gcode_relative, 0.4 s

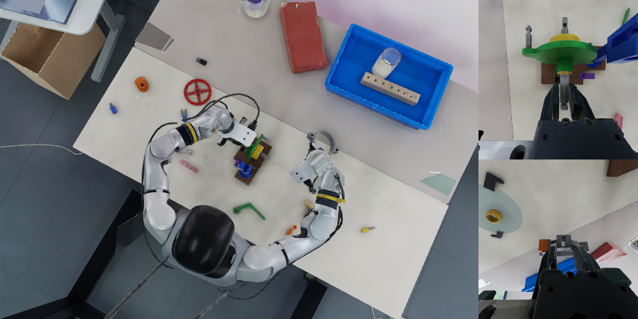R 386 -180 89, 38 11 -92, 39 88 26, 22. L 327 41 79, -5 -48 -88, -99 13 -2, 12. Camera 49 -72 1468, 16 7 -98, 40 -91 0

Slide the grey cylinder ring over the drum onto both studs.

T1 G91 G1 X-15.0 Y3.5 Z14.5 A8.8 B9.2 C-9.1 S0.0
T2 G91 G1 X0.0 Y0.0 Z0.0 A0.0 B0.0 C0.0 S0.0
